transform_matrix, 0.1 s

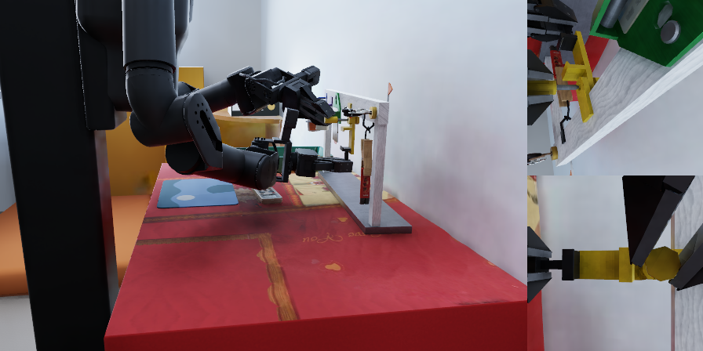R 425 -71 101, 99 -8 -9, -8 -100 0, 14. L 379 -56 218, 59 -71 -39, -3 -50 86, 15. Camera 73 -1070 334, 15 96 -24, 99 -15 0
right matrix: 0.090 -0.082 0.993 0.425 -0.007 -0.997 -0.081 -0.071 0.996 0.000 -0.090 0.101; gripper: 0.014
left matrix: 0.809 -0.033 0.587 0.379 0.495 -0.501 -0.710 -0.056 0.317 0.865 -0.389 0.218; gripper: 0.015

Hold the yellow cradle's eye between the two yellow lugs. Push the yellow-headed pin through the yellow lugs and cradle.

right matrix: 0.089 -0.082 0.993 0.425 -0.008 -0.997 -0.082 -0.071 0.996 -0.001 -0.089 0.101; gripper: 0.000
left matrix: 0.810 -0.033 0.586 0.385 0.494 -0.499 -0.712 -0.056 0.316 0.866 -0.388 0.219; gripper: 0.000
